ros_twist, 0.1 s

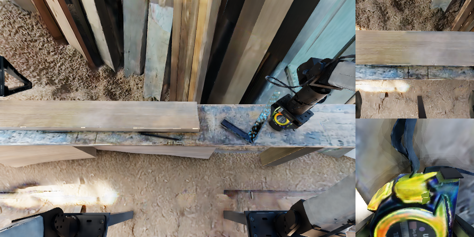R 336 -394 29, -3 1 -100, -85 -53 2, 63. L 277 355 314, 49 -1 -87, 0 -100 1, 98. Camera 62 -2 562, 47 -1 -88, -1 -100 0

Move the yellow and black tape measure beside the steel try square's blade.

right_twist: {linear: {x: 0.000, y: 0.000, z: 0.000}, angular: {x: 0.00, y: 0.00, z: 0.00}}
right_gripper: {position: 0.051}
left_twist: {linear: {x: 0.000, y: 0.000, z: 0.000}, angular: {x: 0.00, y: 0.00, z: 0.00}}
left_gripper: {position: 0.098}
